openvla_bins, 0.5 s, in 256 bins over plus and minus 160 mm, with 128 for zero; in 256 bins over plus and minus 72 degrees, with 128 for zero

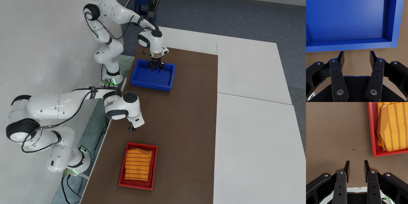R -115 160 1165, -1 53 85, -28 81 -51, 29. L 23 -247 1414, 0 54 84, 97 21 -14, 53. Camera 1270, 1 -54 -84

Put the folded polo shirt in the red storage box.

done
